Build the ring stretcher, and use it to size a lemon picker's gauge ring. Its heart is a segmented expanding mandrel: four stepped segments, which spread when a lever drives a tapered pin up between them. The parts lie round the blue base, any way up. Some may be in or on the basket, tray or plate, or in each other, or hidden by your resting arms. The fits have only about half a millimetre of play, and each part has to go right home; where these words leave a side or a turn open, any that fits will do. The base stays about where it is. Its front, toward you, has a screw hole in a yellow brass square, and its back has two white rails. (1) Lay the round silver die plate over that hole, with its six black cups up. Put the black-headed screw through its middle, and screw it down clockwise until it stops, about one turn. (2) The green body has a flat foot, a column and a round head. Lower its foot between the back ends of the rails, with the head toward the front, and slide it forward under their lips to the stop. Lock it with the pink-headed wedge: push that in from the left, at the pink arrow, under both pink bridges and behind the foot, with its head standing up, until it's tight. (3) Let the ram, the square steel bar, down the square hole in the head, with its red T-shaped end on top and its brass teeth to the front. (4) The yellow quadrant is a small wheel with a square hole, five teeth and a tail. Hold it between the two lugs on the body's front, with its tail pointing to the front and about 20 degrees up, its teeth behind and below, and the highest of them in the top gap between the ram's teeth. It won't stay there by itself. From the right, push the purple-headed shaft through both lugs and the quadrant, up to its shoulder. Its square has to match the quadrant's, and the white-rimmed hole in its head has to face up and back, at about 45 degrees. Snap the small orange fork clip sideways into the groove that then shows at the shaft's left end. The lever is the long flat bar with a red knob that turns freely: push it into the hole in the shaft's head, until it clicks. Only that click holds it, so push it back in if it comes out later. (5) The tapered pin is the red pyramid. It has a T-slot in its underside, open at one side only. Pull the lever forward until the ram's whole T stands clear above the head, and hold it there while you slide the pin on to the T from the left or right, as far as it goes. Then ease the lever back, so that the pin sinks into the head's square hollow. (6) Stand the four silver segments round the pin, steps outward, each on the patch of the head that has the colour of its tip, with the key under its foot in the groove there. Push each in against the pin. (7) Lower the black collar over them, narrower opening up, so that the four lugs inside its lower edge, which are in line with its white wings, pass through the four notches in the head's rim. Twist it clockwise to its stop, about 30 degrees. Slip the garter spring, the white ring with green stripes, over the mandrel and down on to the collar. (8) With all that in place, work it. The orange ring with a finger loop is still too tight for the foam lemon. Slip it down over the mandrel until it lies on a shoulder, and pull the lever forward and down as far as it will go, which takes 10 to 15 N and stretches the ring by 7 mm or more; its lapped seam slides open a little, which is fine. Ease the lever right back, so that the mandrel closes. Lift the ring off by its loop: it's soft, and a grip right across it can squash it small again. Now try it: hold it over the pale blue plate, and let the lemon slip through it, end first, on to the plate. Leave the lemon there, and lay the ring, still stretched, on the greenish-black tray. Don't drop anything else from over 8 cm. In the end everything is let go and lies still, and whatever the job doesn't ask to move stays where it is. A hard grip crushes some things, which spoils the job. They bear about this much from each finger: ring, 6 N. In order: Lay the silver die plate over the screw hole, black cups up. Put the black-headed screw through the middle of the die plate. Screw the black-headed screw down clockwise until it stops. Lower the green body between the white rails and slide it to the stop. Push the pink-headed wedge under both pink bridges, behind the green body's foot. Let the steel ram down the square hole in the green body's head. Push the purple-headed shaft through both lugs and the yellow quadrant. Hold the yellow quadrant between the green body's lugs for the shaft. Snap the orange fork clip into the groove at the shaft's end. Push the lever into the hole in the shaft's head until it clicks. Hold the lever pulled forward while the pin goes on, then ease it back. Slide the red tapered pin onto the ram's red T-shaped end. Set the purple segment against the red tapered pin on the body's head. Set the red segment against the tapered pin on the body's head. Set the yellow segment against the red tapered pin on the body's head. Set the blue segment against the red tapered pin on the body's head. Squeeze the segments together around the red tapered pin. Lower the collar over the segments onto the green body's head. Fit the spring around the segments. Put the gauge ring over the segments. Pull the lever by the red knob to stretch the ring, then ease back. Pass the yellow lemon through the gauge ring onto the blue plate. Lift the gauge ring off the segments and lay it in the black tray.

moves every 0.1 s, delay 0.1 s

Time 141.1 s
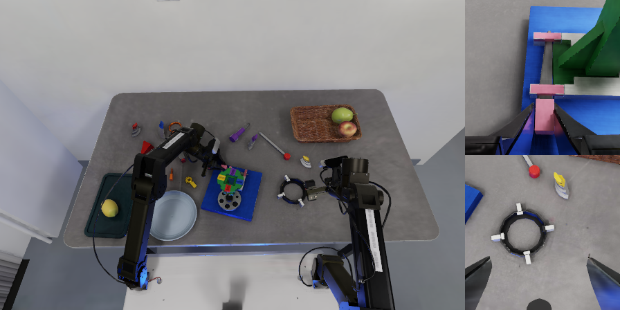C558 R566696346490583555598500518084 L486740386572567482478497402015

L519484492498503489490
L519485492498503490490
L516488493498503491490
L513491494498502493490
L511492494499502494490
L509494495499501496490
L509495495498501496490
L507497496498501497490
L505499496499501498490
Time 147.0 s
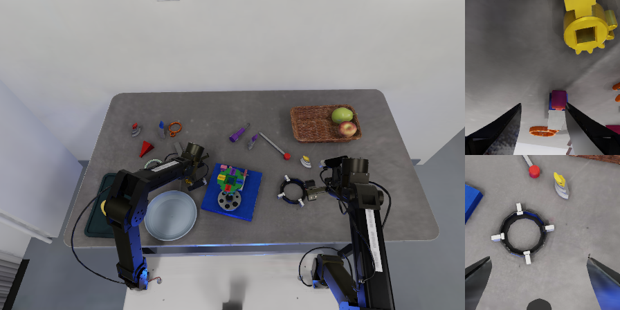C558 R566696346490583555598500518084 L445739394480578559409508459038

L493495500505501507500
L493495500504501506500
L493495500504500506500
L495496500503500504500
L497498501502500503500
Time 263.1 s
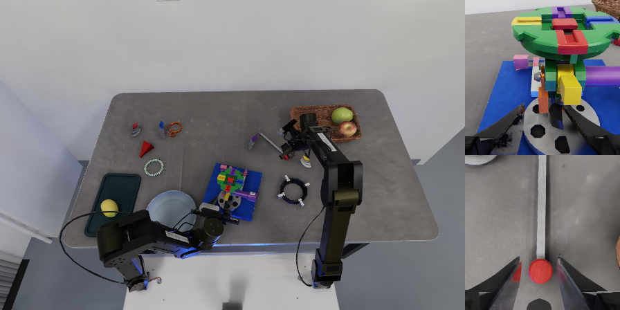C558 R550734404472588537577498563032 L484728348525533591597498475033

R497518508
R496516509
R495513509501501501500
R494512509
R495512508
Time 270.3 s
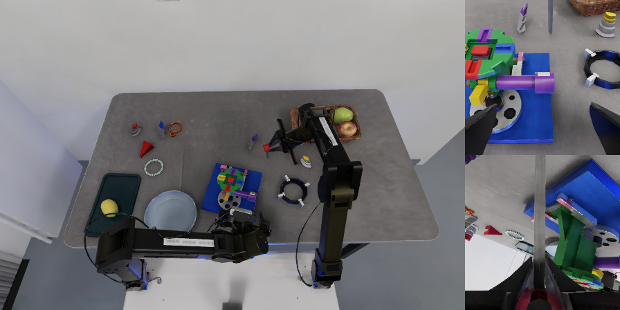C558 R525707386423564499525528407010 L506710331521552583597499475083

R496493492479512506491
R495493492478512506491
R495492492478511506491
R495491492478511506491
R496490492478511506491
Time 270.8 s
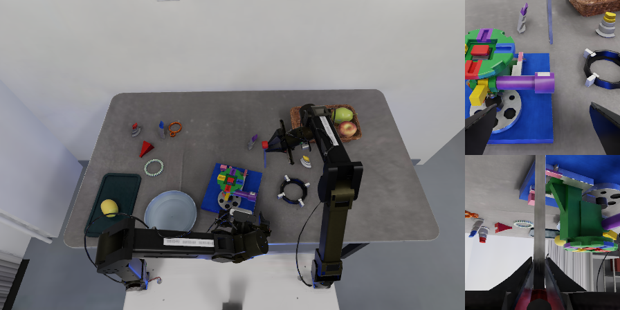C558 R523703384418557495507502400010 L506710331521552583597499475083

R496490493477511506491
R496489493477510506491
R496489493477510506491
R497491493476510506491
R497491494476510506491
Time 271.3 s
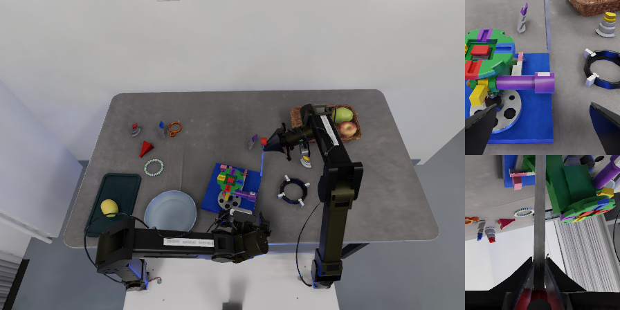C558 R521697382413549492494473404010 L506710331521552583597499475083

R497490494476510506491
R497490494475509505491
R497490494475509505491
R497491495476509505491
R498495496482506504491
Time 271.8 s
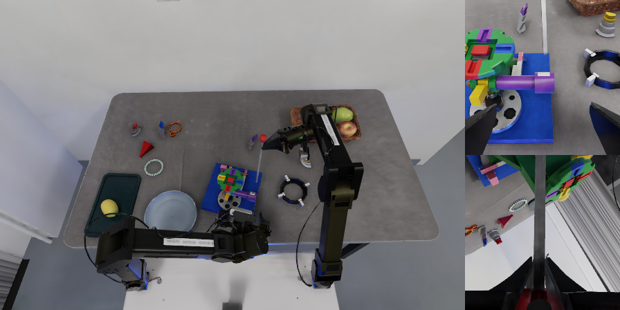C558 R519693380409540490484445418010 L506710331521552583597499475083

R499498494487504503491
R498501492489504503491
R498502492490503503491
R498501494493502502491
R498503494495501502491
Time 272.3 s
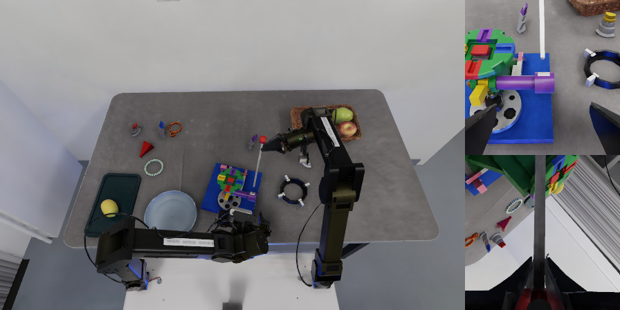C558 R519693378407537490482433428010 L506710331521552583597499475083

R498502495496501501491
R499500497496501501491
R499498498496501501491
R499499498496501501491
R499499497497501501491
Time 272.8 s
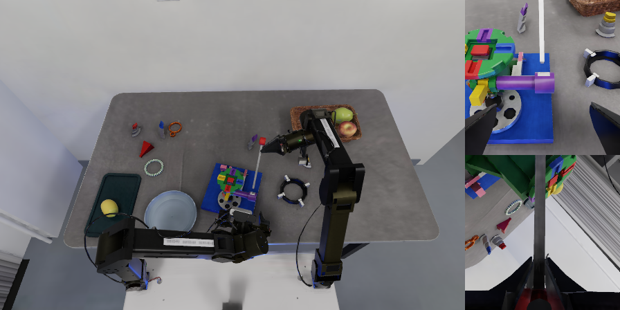C558 R518693377407536490481432429010 L506710331521552583597499475083

R499499497497500501491
R500499498496500501491
R500500498496500501491
R500502497496501501491
R500502497496501501491
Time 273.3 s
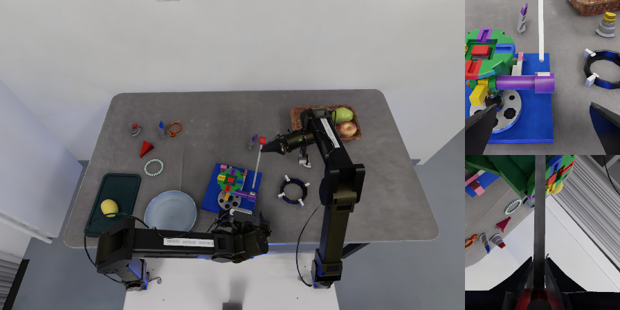C558 R518693377407536490481433428010 L506710331521552583597499475083

R500500498496501501491
R500499498497500501491
R500499498497500501491
R500500498496501501491
R500501498496501501491
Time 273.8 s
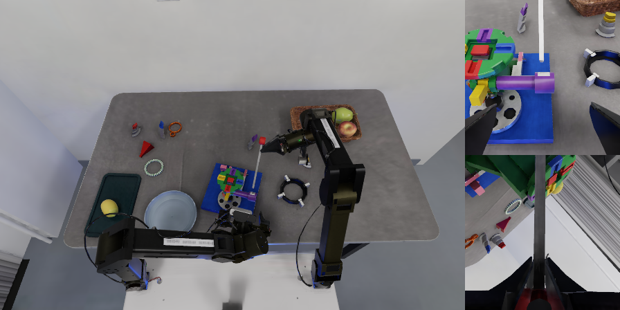C558 R518693377407536490481433428010 L506710331521552583597499475083

R500501498496501501491
R500500498496500501491
R500500497496500501491
R500500497496500501491
R500502498496501501491
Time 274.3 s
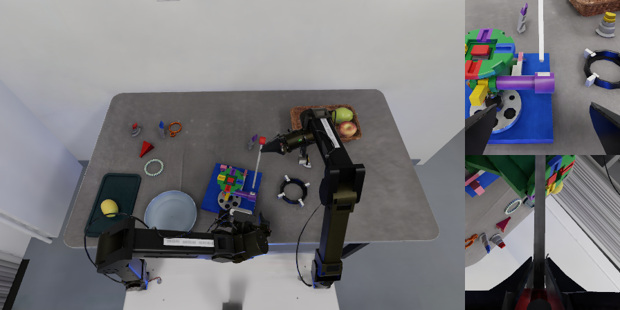C558 R518693377407536490481433428010 L506710331521552583597499475083

R500502498496501501491
R500501498496501501491
R500500498496501501491
R500500498496500501491
R500500498496500501491
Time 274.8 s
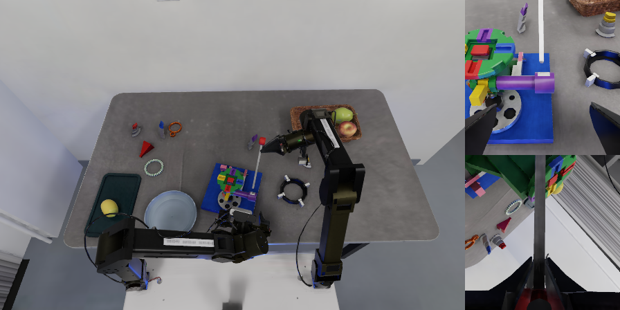C558 R518693377407536490481433429010 L506710331521552583597499475083

R500500497496501501491
R500502497496501501491
R500501498496501501491
R500499498497500501491
R500499498497500501491
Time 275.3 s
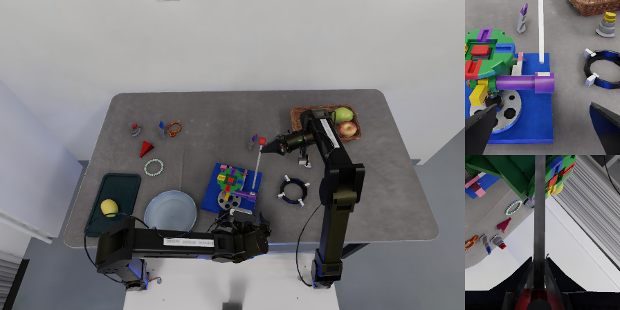C558 R518693377407536490481432429010 L506710331521552583597499475083

R500500497496501501491
R500501497496501501491
R500500498496501501491
R500499498497500501491
R500499498497500501491
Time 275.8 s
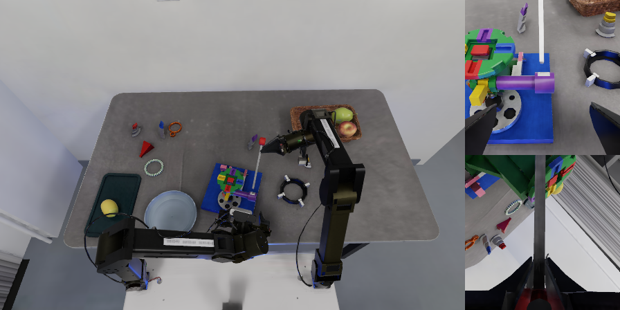C558 R518693377407536490481433429010 L506710331521552583597499475083

R500500498496501501491
R500501498496501501491
R500501498496501501491
R500500498496500501491
R500500498496500501491
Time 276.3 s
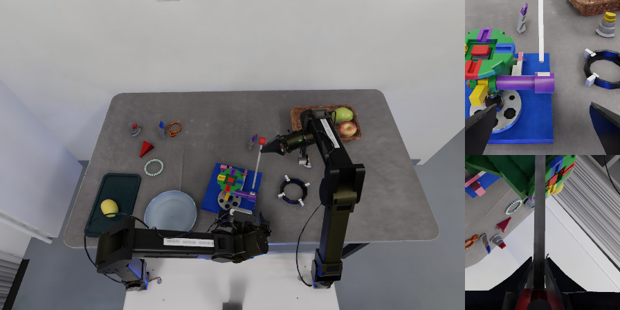C558 R518693377407536490481433428010 L506710331521552583597499475083

R500501497496500501491
R500502497496501501491
R500502498496501501491
R500500498496501501491
R500499498497501501491
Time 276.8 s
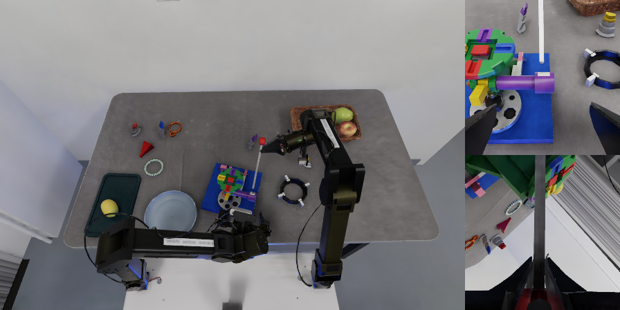C558 R518693377407536490481432429010 L506710331521552583597499475083

R500499498497501501491
R500499498496500501491
R500500498496500501491
R500501497496500501491
R500502498496501501491
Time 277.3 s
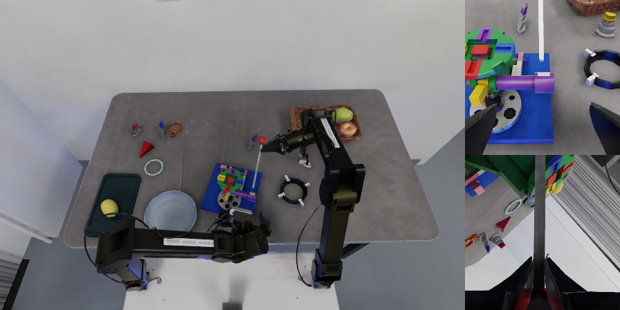C558 R518693377407536490481433428010 L506710331521552583597499475083

R500502498496501501491
R500501498496501501491
R500500498496501501491
R500500498496500501491
R500499498497500501491
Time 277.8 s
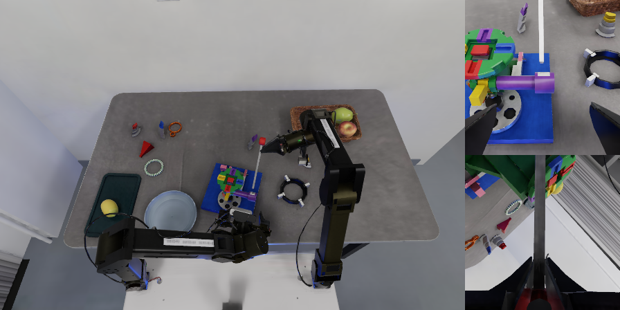C558 R518693377407536490481432429010 L506710331521552583597499475083

R500500498
R500501499
R500501499
R500501496
R500502494499501502491
R500501492
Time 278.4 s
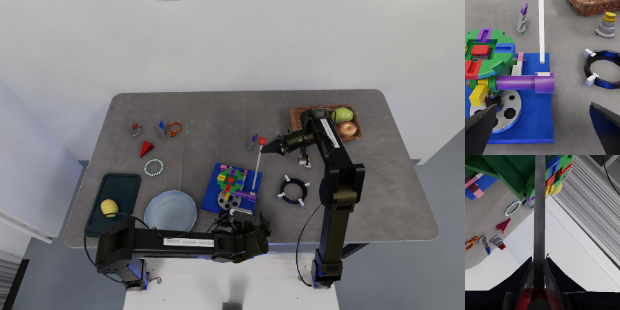C558 R518693376407536489481431430010 L506710331521552583597499475083

R500498492
R500498493500500502491
R501499495
R501499495
R501499497
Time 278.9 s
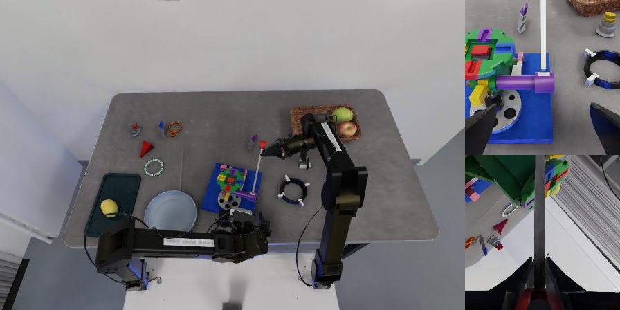C558 R518694373407535490482432429010 L506710331521552583597499475083

R500498498
hold
hold
hold
hold
hold
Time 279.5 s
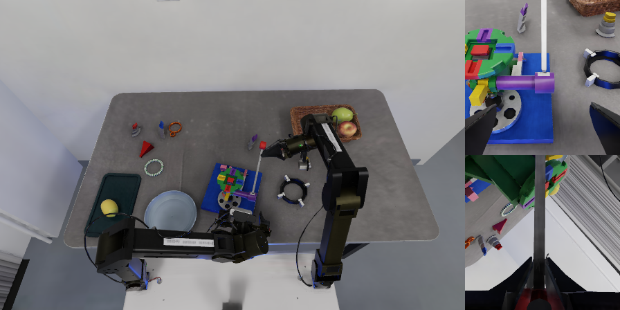C558 R518693373407535490482433428010 L506710331521552583597499475083

hold
hold
hold
hold
hold
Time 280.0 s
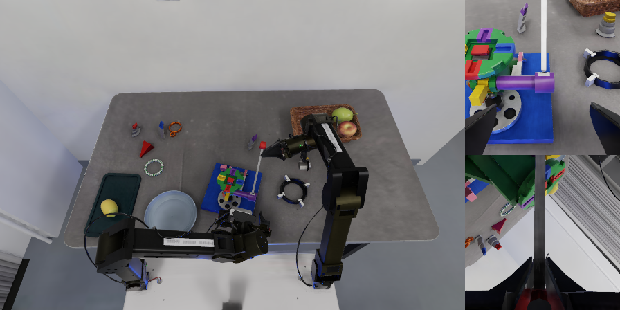C558 R518693373407534490483432429010 L506710331521552583597499475083

R500501501
R500502502
R500504502
R500505502499500500491
R499508502498500500491
R498510501497500500491
R497510500496500500491
R498512500496499499491
R498511499497499498491
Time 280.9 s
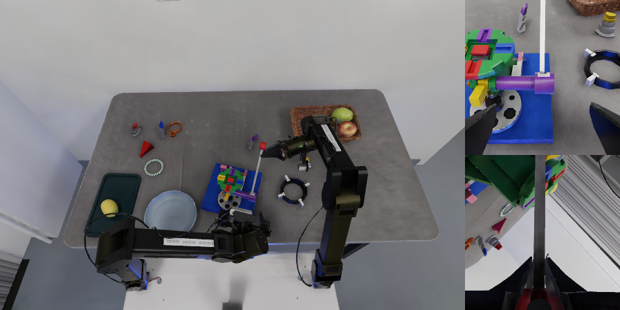C558 R518694373406532490483430431010 L506710331521552583597499475083

R500500500500500500491
R500500500500500500491
hold
R498501499
R498501499
R499499501
R499498503501499499491
R500499504502498498491
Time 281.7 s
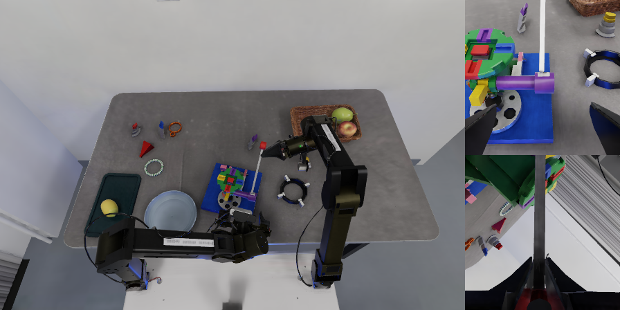C558 R518694374406531490484429432010 L506710331521552583597499475083

R501501504503498497491
R501503502502499497491
R501504501
R501504501
R501503501
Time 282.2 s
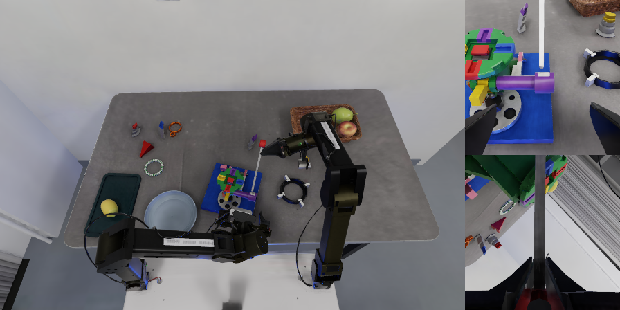C558 R518693375406533489484431430010 L506710331521552583597499475083

R501503501
R501503501
R501503501
R501503501
R501502500
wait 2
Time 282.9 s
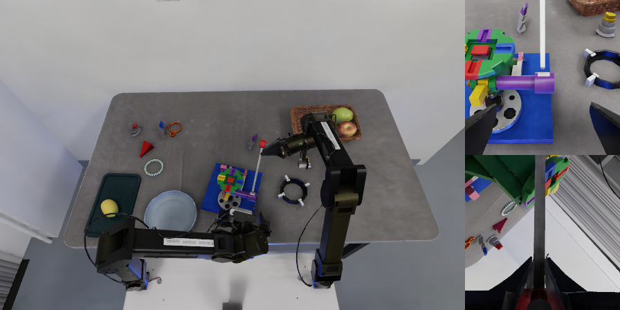C558 R518694375407534489483431430010 L506710331521552583597499475083

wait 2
R501502500
R501503500499500500491
R501503500
R501503501
R501503501
R501503501
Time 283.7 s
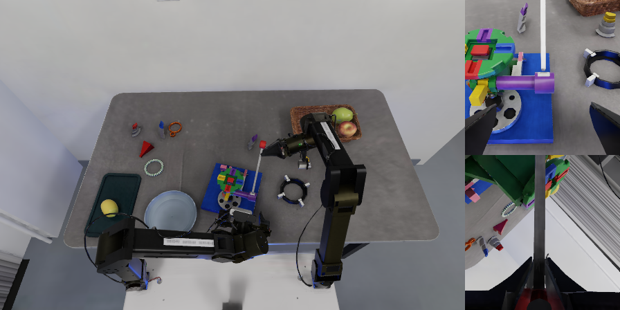C558 R518695374407534489483431430010 L506710331521552583597499475083

R501502500
R501502500
R501502501
hold
hold
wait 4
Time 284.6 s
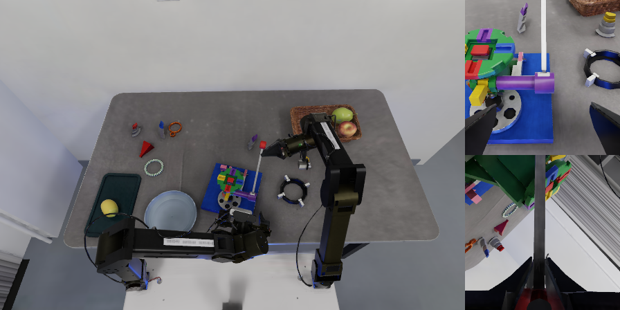C558 R519695375407534489483431430010 L506710331521552583597499475083

hold
R500501499498500500491
R499503499
R499505498497500500491
R498507498
R498507496
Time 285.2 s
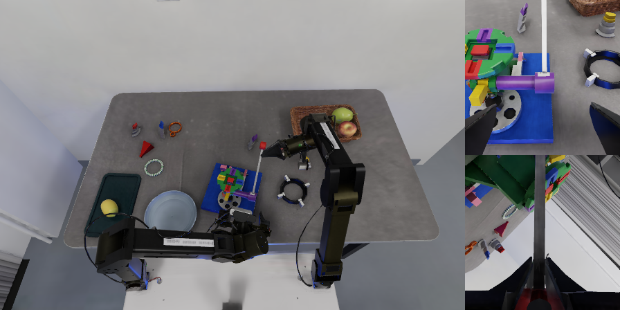C558 R519696374407534488483429432010 L506710331521552583597499475083

R497507495
R498505494502499499491
R498503493503500499491
R498503493504500499491
R498504493503500499491
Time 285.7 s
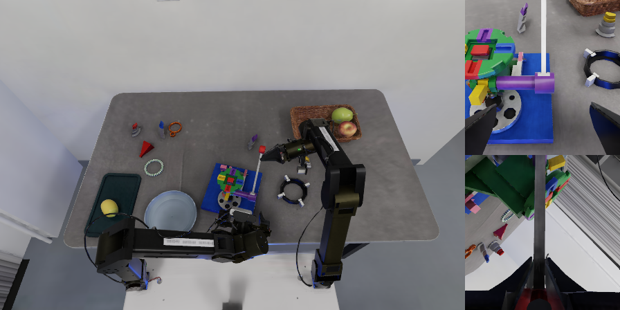C558 R518699372406533489483429432010 L506710331521552583597499475083

R498505494
R500500500500500500491
R500500500
hold
R499501498
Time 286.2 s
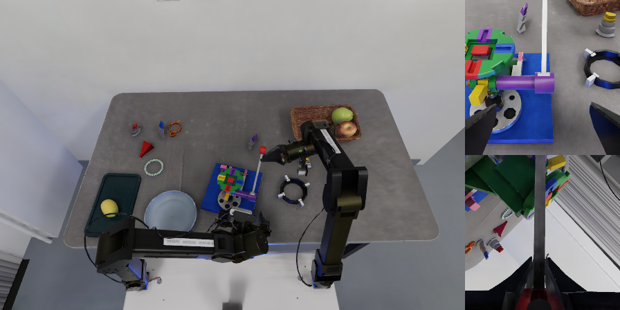C558 R518698371406532490483430430010 L506710331521552583597499475083

R499500498
R499500498500500501525
R499501498500500501525
R499500499500500500520
R499498500
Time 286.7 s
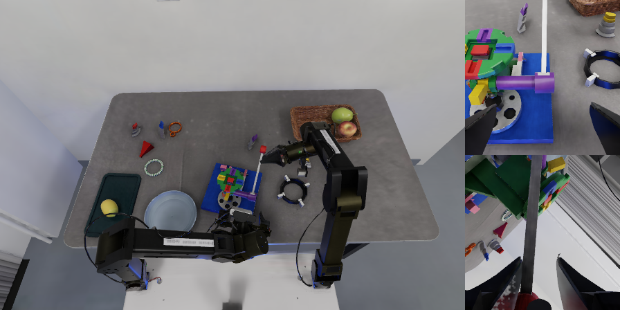C558 R518699371406532490483429431032 L506710331521552583597499475083

R499498500
R499498500
R499498500
R499498500
R499498500
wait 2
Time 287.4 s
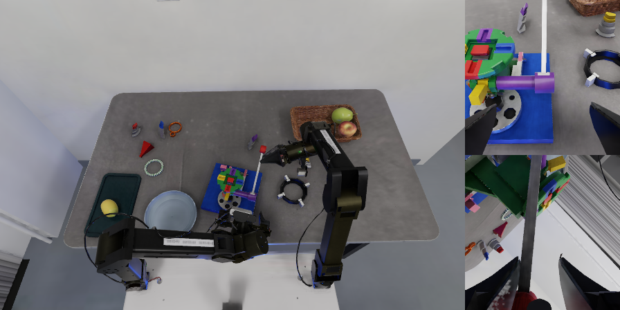C558 R518699371406532490483430431034 L506710331521552583597499475083

hold
R507497500 L493500505498497498494
R514495501 L487499510496493496494
R521495499501499499500 L476497515492489494483
R523497497501497498500 L470497517490486492486
R513500491505493494500 L467496517489485491480
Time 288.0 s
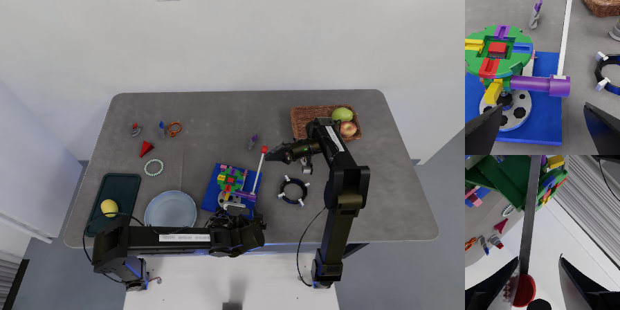C558 R523696372406532491483431429034 L501710334516556581599493485069

R502505485508489491500 L466498515489484490486
R495508483511486489500 L466498512490484491487
R494507483512486488500 L465498510490483491493
R495507484512486488500 L465499508490483491500
R496507485513486488500 L466499507490483491500
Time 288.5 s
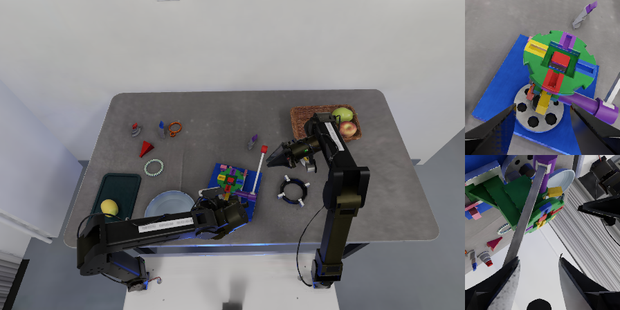C558 R523697366414547481488444418034 L485708341505566575597478513047

R498508487514486488500 L474500511491483491500
R499507488514485488500 L481501516491482492500
R500507489514485488505 L489502522492482492500
R501507489513485488505 L492504525492483492500
R502506491514486488500 L492505527492483491500
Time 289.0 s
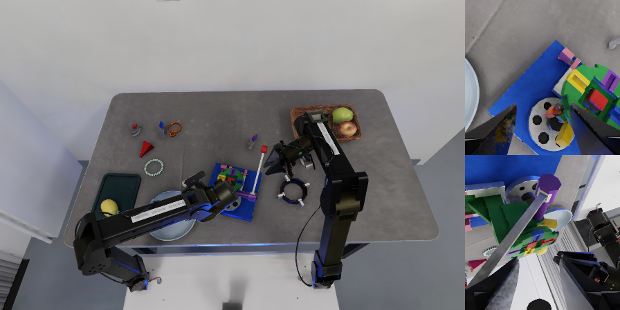C558 R521699360428565475500464407037 L475708349495575565585468543047

R503505492514485489500 L491505528492482491500
R504504494515485489500 L490506528493482492500
R504504494514485489500 L489507527493483492500
R505503495515485488500 L487507527493483491500
R505502497515485488500 L486507528493482491500
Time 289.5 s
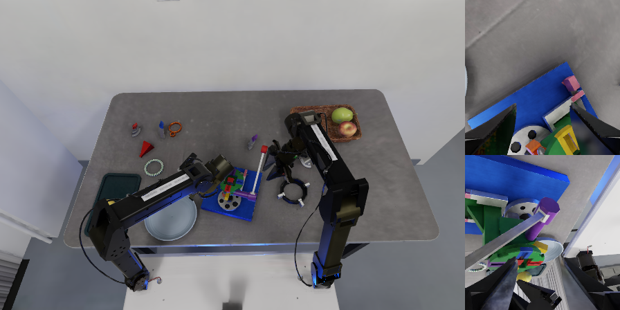C558 R522700356445580476516482403038 L471710363490583555564463568047

R506501498515485488505 L484507528493482492500
R506500499515485489505 L482508526493482492500
R507498500515485489500 L480509525494482491500
R507497502515485488500 L480509525494482491500
R507496503515485488500 L479510526494482491500
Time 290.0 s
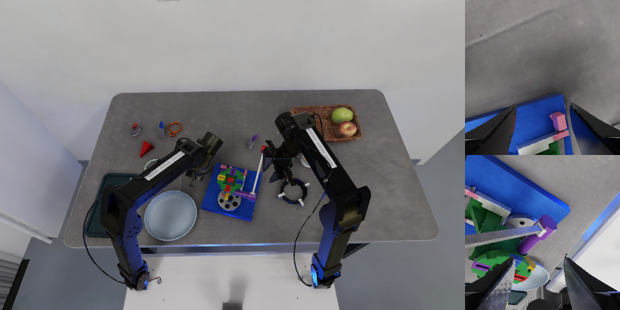C558 R523699354463591485536499407043 L463713378488589544535462586047

R508496503515486488500 L477510525494482492500
R508494504516486488500 L475510523494482492500
R508492505516486488500 L474510522495482492500
R508491505516485487500 L473511522495481491500
R508490506516486487500 L472512521495481491500
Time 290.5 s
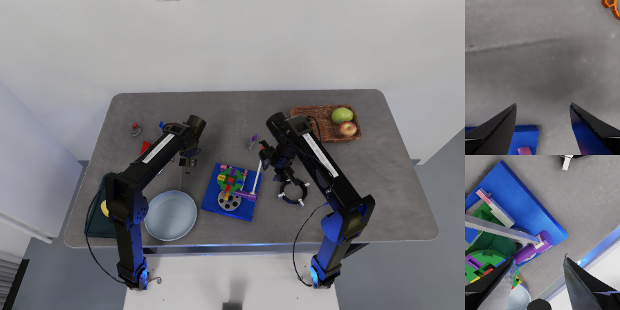C558 R525696354480598499556511418043 L452716390489593535503465594047

R508487507516486487500 L470512520495482491500
R508486508516487487500 L470512518495482491500
R507491507511491491500 L481508510496488494500
R507489507511491491500 L481508508496488495500
R507486508513490490500 L476510511496486493500
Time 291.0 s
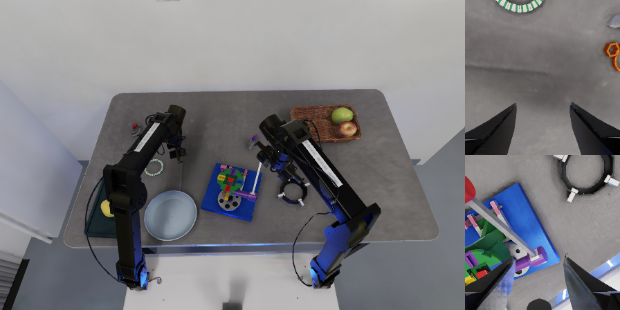C558 R527691354493599516571516432043 L439720400493596528474471592047

R505488507511492492500 L479510509496489495500
R505489509512492491500 L475510508496488495500
R503489511514490489500 L475510509496487493500
R503490510512492491500 L479509507497489494500
R500497517512493490500 L474510506497487494500
